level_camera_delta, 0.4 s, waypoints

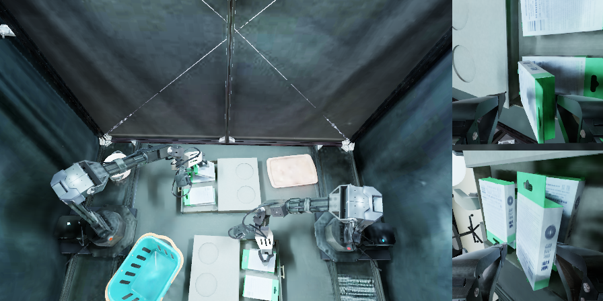R 159 1075 77, 0 72 -69, 4 69 72, 49. L -89 1039 435, 52 86 0, -85 52 -5, 49. Camera 1138, 1 90 45, 100 -1 0

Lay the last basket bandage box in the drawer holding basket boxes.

R500500510527500501501 L475520500500500499501
